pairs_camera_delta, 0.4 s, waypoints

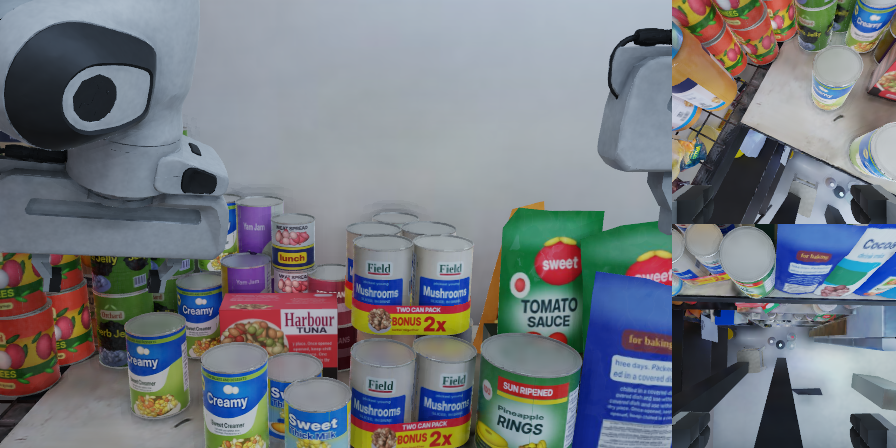R 284 -4 431, 1 97 26, 100 -1 0, 78. L -215 52 577, -28 86 43, 89 6 45, 78. Camera 421, 0 -97 -24

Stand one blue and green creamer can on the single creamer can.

L: position x=+10 y=+46 z=+128 rotation rx=+27.4 ry=+1.1 rz=+4.8
